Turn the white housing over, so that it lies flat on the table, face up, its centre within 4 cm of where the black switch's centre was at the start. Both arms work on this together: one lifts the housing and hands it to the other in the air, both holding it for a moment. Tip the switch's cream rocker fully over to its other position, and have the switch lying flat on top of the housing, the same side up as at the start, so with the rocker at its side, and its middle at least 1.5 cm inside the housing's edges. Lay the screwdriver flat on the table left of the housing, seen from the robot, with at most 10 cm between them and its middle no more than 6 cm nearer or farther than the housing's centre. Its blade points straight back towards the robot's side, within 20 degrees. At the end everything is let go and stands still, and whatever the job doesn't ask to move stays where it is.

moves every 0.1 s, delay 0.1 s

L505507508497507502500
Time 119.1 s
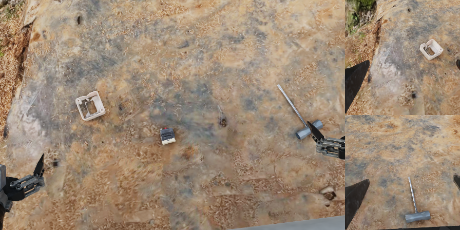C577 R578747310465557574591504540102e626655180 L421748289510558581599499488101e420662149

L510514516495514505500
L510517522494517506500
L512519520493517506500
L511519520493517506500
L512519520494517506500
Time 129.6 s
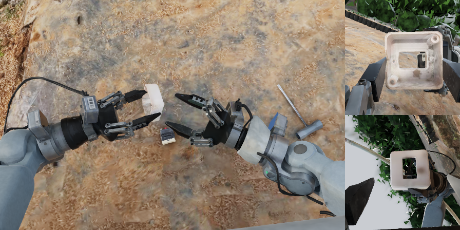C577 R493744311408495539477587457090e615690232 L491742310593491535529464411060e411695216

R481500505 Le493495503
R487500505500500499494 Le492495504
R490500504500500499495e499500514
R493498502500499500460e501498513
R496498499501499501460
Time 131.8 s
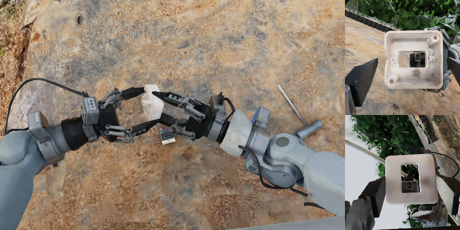C577 R485744313408496538478588457059e612692238 L491742310593491535530464412084e409693217

hold
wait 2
R510501496501499498490 L487502496500500501500
R521502492503498496490 L474505491500500502500
R524505492507496490490 L471511490500502510500
R520505494510494487490e525478512 L479514490499504517500
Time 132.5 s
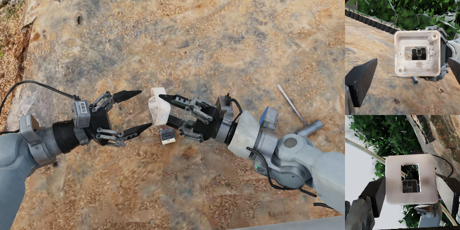C577 R489745312407498537481589458059e615690238 L487743308594492534530465411085e408692216

R518503497511494486490e524477515 L490513491500505519500
R517504497511493485490 L499516488500506519500
R516505495511493484490 L506518488500506518500
R517505497511494485490 L509518491500506518500
R516506498511494486490 L512517493500506519500
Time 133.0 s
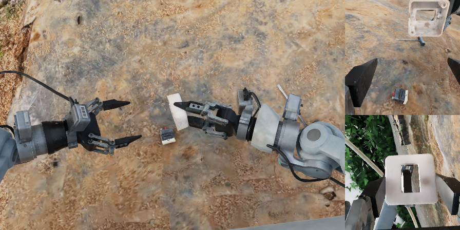C577 R499748309405517527511597478059e626679243 L481755303592528527534475409085e396682214

R516508499511493485490 L513516495500506519500
R516508501511493485490 L515515495500506518493
R516508502511494485490 L516515496500505518493
R515510501511494485490 L515516496500505518490
R515510501511493485490 L515516497500506518494
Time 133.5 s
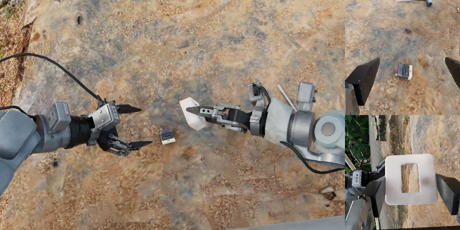C577 R508753309410537522538592500059e632671245 L486766302579559518533485407079e393679218

R515510502511493486490 L516516498500506519492
R514510503512494486490 L516515498501506518494
R514511503511494485490 L516516498501506518492
R513511503511494485490 L514518498500506519495
R508505503507496492490 L511509499500504510500
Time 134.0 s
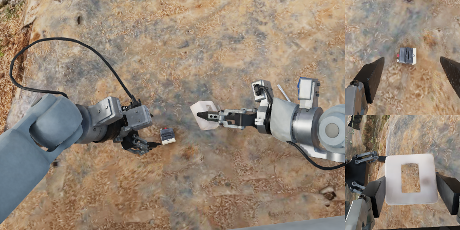C577 R515759311420555522560577524059e635666247 L490777301555583511528495404068e397682227

R506505502505497493490 L509508499500503509500
R508508502506496491490 L504513499499503512500
R508507502507496491490 L511511498499503511500
R505504501504498495490 L504507499500502506500
R504503501503498496490 L502507498500502505500
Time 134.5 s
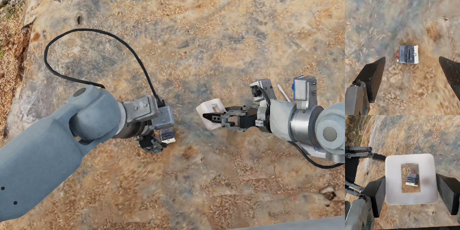C577 R518763312427564524568565535059e636665248 L494782301539592508524499403067e403686235

R505504502504498495490 L500508500500502507500
R505504502504498494490e499502497 L504507499500502507500
R504504502503498495490e499502497 L503507499500502506500
R503504502503498496490 L502508498499500506500
R505504502504498495490 L506507496498498504500e541530471
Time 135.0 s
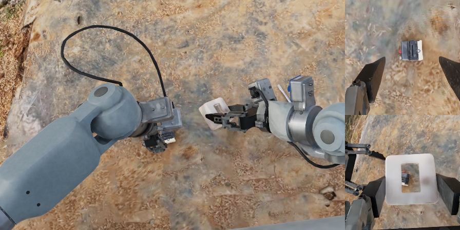C577 R520765313431568526571556542059e635665248 L494786302528596508518503402067e411692235

R503502501502499497490 L502504498498498502500
L502501499
hold
hold
hold
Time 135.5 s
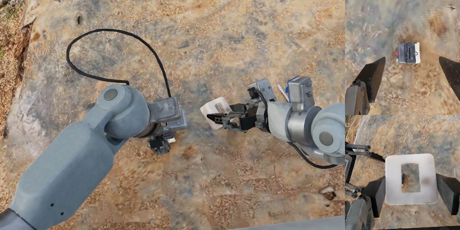C577 R521765313433570526573553544059e635665248 L495787301525597506520501402067e421699229

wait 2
R505507502505497494490 L504512502500500500493
R510512504509494487490 L508524504500501500493
R510512504510494486490 L508530502500501500489
R506509504509495489490 L506527500500500501492e524510493
R504508502507496491490 L504521498499500501495e522509491
R504508503507496491490 L504511497
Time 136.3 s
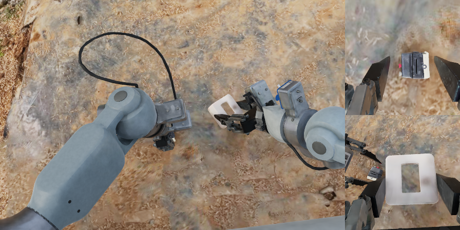C577 R526771315445577533577531556059e634666249 L498798303525597507519502402055e428702229

R505508504507496491490 L498504501
R505508503506496491490
R502505501503498495490
R501503501503498496490 Le508503492
R503504502504498495490 Le509504491
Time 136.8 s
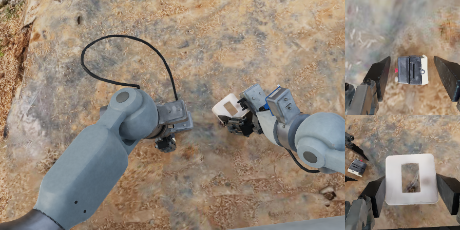C577 R529775317454580538576514563059e633668250 L499800303524597506519501402054e431703228

R502505502504497494490 L501500498
R502505502504497494490
R503505503505498495490
R502504502503499497490
R501503500 L500500500501500500460e505502495
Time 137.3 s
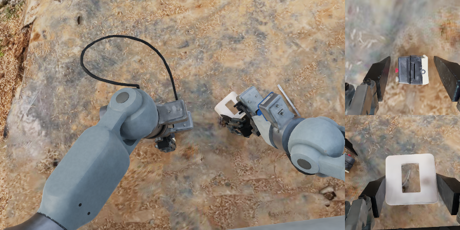C577 R530777318459581542574503567059e632669251 L499800303525597506520501402054e433704226

R501502500 L500500500501500500460e505502495
L502500499500500499460
L501499500500500500466
L501500500500500500466
L501500500500500500466
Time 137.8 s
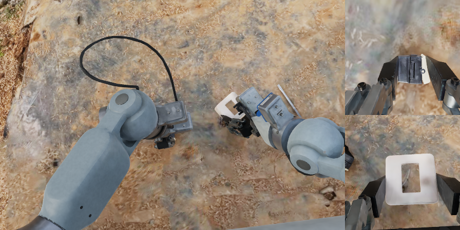C577 R530777318460581542574502567059e632669251 L499800303525597507520502402034e433704225

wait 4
L498488500
L495477500
L485471501
L478471500
L478477500e489497489
R488501496 L475482499e491498486
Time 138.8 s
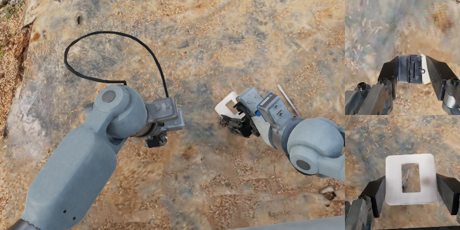C577 R530777318460581542574502567059e631670251 L492789302524597506519501402034e427702223

R475503493 L470485498
R470503491 L466488499
R469504491 L467490499
R468505491 L466492497
R467506490 L465494498
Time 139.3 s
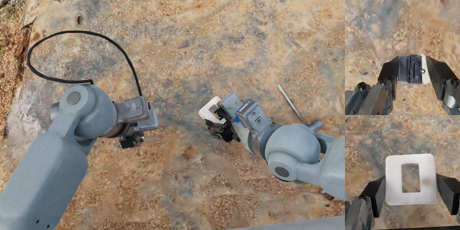C577 R519779315460581543575501567059e625677252 L478783300525597506519501402034e420699217

R469508491 L465496498
R469511491 L464497497
R470511490 L464498497
R472516491e477516507 L479498499
R474519493e477515508 L494499500
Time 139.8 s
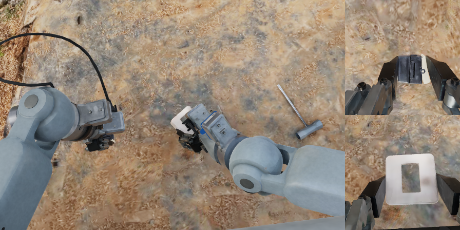C577 R503783310460581542574502567059e614687252 L462782298525597506519502402034e412695212

R476518494
R487510498
R494511500
R496514500 Le494496503
R494515498 Le493496503
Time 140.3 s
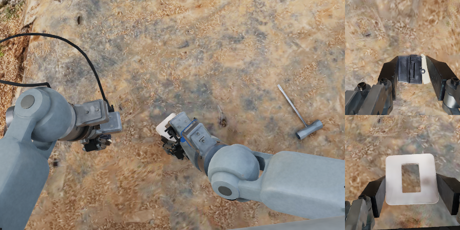C577 R495790308460581542574502567059e606692254 L461781298525597507520502402034e411694212

R496513498 L498500500
R497510499
R498509499
R497508499
R497508498
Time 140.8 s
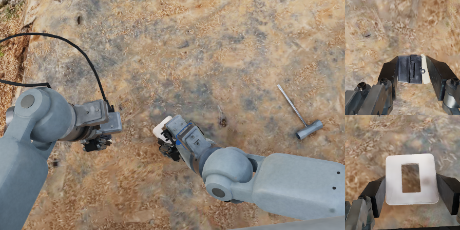C577 R493795307460581543574502567059e602694254 L461781298525597507519502402034e409693213

R497507498
R498505498e497500505
R499503499e499499505
hold
R500499503
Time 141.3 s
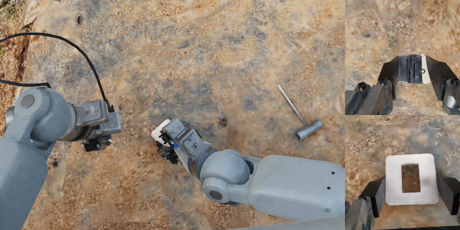C577 R492798306460581542574502567059e601695255 L461781298525597507519502402034e409693213

R500499502
R500499502
hold
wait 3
R500500500500500500524
R500500500500500500524
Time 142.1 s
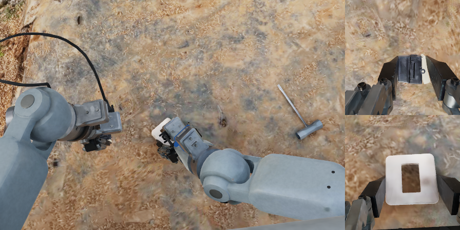C577 R492798307460581542574502567059e601695255 L461781298525597507519502402034e409693213

R500500500500500500521
R500500500500500500507
hold
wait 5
R508489495
R517478489
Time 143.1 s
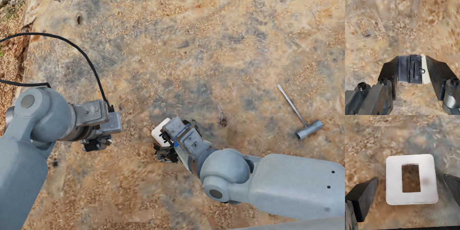C577 R493797307460581542574502567081e602694254 L461781298525597507519502402034e409693213

R515480489
R515482491498507501500
R521482493497515501500
R526483492497518501500
R524484492496519502500
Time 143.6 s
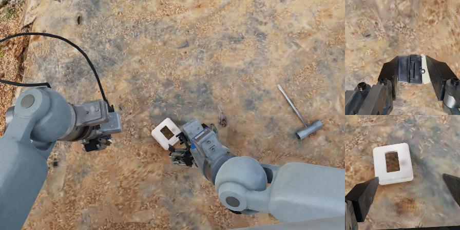C577 R504789304466583545583503556081e610691249 L461781298525597507519502402034e409693213

R526486494496519501500 L507500500
R527486496497519501500 L515500501
R528488497497519501500 L524500501e507505508
R529490497496519501500 L528500501e509506509
R530490498496519501500e503499476 L532501501
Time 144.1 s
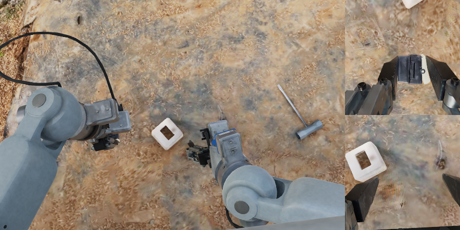C577 R518783302482585549597507525081e614690239 L467781299524597507520502402034e412695215

R530491499497519501500e503499475 L535502502
R530492498497520502495 L536504502
R530493498496520502495 L536506502
R531494499496519501492 L535509501
R532494501497519500494 L534512502e531513504
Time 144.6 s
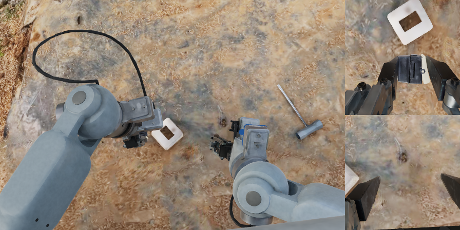C577 R534780302497588547599509490077e616689230 L484783301525597507520502402034e420699219

R532495501497519500492 L519509501e524510499
R532496501497519501495 L508504498
R531497501497519501493e496502484 L496502500
R532498501496519500495e495503484
R531499500496520501492
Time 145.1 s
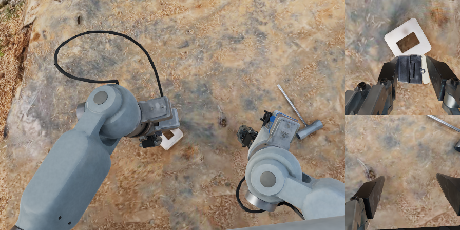C577 R551778303511591540590508458067e616689225 L491785301525597507519502402034e427702220

R533500502497520501495 Le508503495
R534503501497520500500 Le509504495
R534504501496519500500
R520503500497511500500
R518504501498510500500e494504495
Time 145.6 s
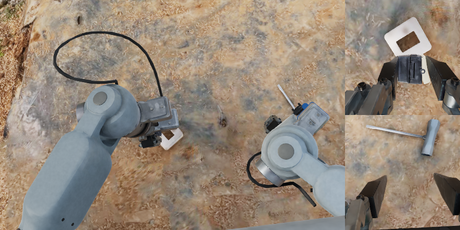C577 R566779304521593529572505431061e614690222 L491786301525597507519502402034e429703219

R518507500498512500500
R521507500498513500500
R513505499498507500500
R509506499498506500500 Le506502497
R507508499498506500500 Le507502497
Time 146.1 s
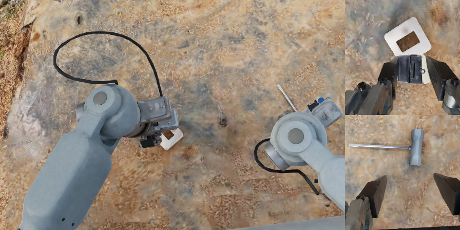C577 R573781304525594523560504420061e612692221 L490786301525597507519502402034e429703219

R507508501499506500500
R507507500499506500500
R506506500499506500500
R506506501499505500500
R505506500499505500500
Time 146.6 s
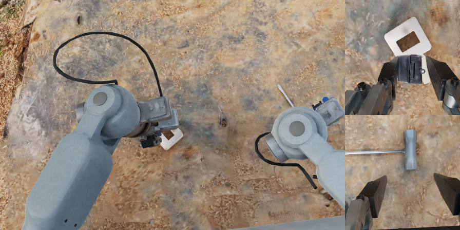C577 R576785304526595518552502415061e610693221 L491786301525597507519502402034e431704218

R504504500499504500500
R502502500e503499505
Re504498504
hold
hold
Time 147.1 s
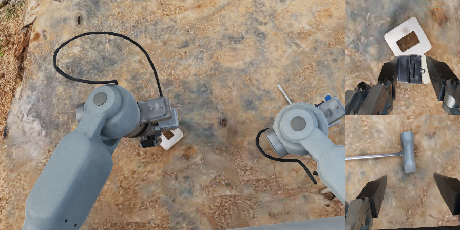C577 R577786304527595516548502412061e610694223 L491786301525597507519502402034e431704218

hold
R503509501500499500494 L509500501
R505517502500498500494 L517501503
R507521501500498499492 L520504503
R506518501500498500495 L514507502
R504514501 L509508501
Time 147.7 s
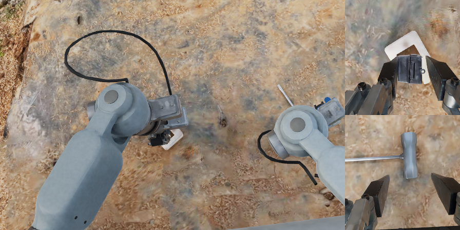C577 R579792305527595518550502414054e609694223 L496787302525597507519502402034e434705220

R503508501 L505505501
R502507501499500499495 L502505501
R501507501500500500495 L501506501
R502508501 L502507500
R503508500 L502507500
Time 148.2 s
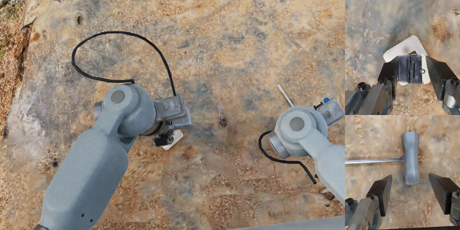C577 R580796306526595518551502414048e608695224 L498790303525597507520502402034e437705221

R503508499 L501507500
R502507500 L501507499
R501504501499500500460 L501504500500500500519
R500502500499500500460 L501502499499500500519
R499500500500500500462 L501500500500500499517
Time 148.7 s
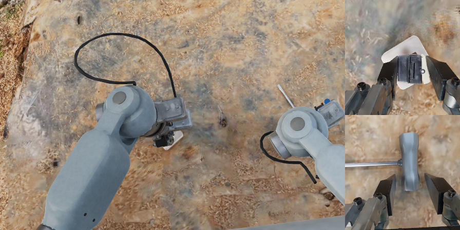C577 R581799307527595517551502414029e608695224 L498793303524597506520502402040e437705221

R499500499500500500481 L501499501500500499505
R499500499500500500480
R499500499500500500480
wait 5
R497486500500497500490 L493485499
R494472501500494500490 L486471498
R488467505501487500490 L475463500501500499500
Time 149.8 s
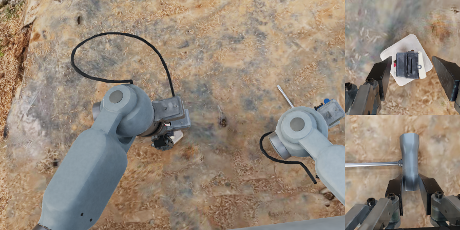C577 R581796306527595517553501415020e609694224 L496789302525597505519500402051e435705220

R483470505501481500490 L469462499502500497500
R481476503501480500490 L465469499502499496500
R481479504501482500490 L468476498502499495500
R485486503500487500490 L477486498501499497500
R482486505501486500490 L476489499501499497500
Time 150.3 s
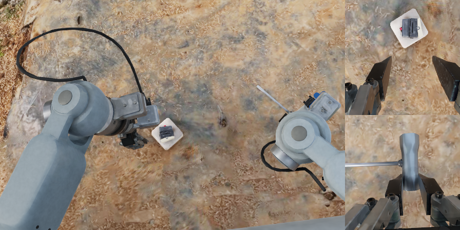C577 R573784307521595524574501432020e616689225 L483775301531595507520501402051e423701215

R479484507501482500490 L474487497501500495500
R472483507501480500490 L466488498501499496500e471484489
R472483508502480500490 L469489498501499496500e470483491
R470485507501480500490 L471492499501500497500
R471486508501479500490 L474494498501500497500
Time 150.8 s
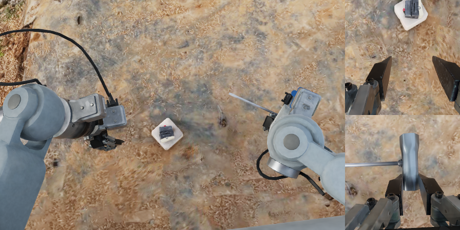C577 R560777309512594530592501461020e619687230 L468768299538592509521501402051e411694209

R470488509502479501490 L477495498501499497500
R471489508502480500490 L477496498e477483495
R471491507501480500490 L479497498500499498500e474480498
R469491507501480501490 L480499497500500499500
R470492508501480500490 L484499497500500498500
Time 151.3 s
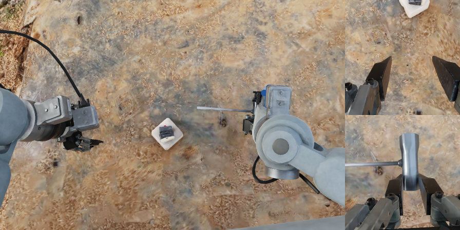C577 R545772311500594534600501496020e620686237 L458765298543590511522501402051e402687206

R469493507501480500490 L484498498
R468495508501480501490e503491535 L484499499500499498500e485486498
R470496507501480500490e504488539 L487499498e483484499
R474497509502479499490 L486501497500500500500
R471498508501480500490 L491500497501501499500
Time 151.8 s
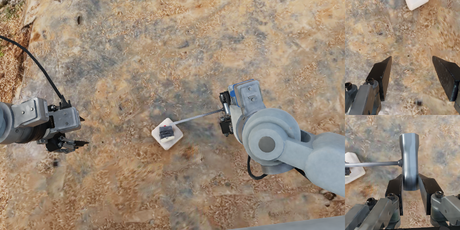C577 R528770312487594533595502532020e619683250 L450764298545588512523501403051e397682204

R472500507501480500490 L491500498
R471500509501480500490e495485544 L490500499500500499500
R472502508501480499490e495477555 L491500499e490489501
R474502511502480499490 L491501498500499499500e489488501
R473504509501480499490 L492501498
